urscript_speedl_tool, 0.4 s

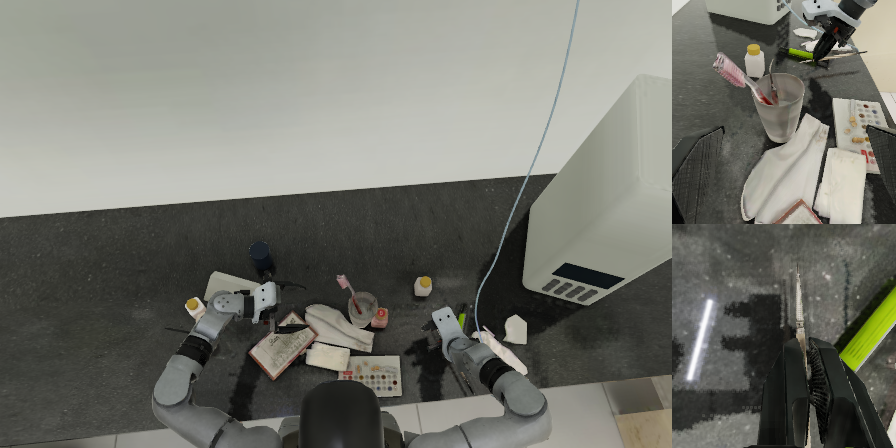R 272 1047 246, -2 91 42, 93 -14 35, 4. L -67 899 281, 94 31 10, 12 -2 -99, 82. Camera 1084, 1 88 48, 100 -1 0

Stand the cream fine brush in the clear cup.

speedl(in_tool([0.003, 0.001, -0.004, 0.01, 0.01, 0.01]), a=5) # right
rq_move(255) # right
speedl(in_tool([0.000, 0.000, 0.000, 0.00, 0.00, 0.00]), a=5) # left
rq_move(1) # left
